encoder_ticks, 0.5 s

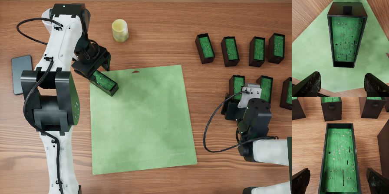R joints -1 95 15 45 6 2, 344 -274 36, 82 -11 -56, -13 -99 0, 73. L joints -3 137 121 -87 18 -53, 407 185 94, -24 -27 -93, 80 -59 -3, 48. Camera 45 49 863, 35 -1 -94, -2 -100 1
2035,3126,2220,2563,2111,2069,73,2017,3610,3420,1055,2247,1441,48

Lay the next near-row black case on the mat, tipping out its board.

2034,3140,2207,2567,2104,2067,74,2017,3599,3436,1048,2248,1441,48
